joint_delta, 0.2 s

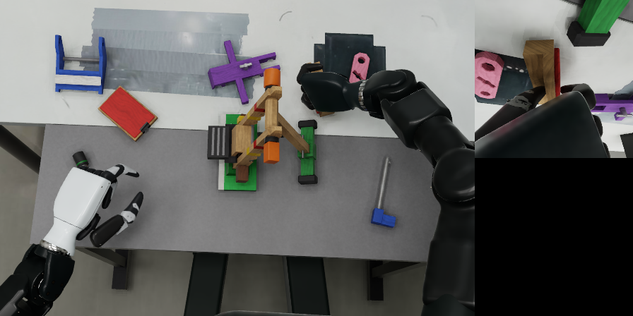R joints -80 -27 111 50 -77 -9 -44, 583 -117 28, 48 12 -87, -25 97 -1, 15, tips -12 77 195, -5 112 194, -15 81 136, -37 91 130, -58 103 126. L joints 1 54 -23 -29 15 12 13, 355 207 119, 33 -89 -33, 89 17 43, 26, tips 18 59 193, 27 138 187, 33 95 136, 54 101 128, 77 112 122. Camera 129 26 1140, 26 1 -96, 3 -100 0

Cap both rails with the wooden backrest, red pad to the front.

R461453485409524487547485 L500500500500500500500507t500500500i500499500
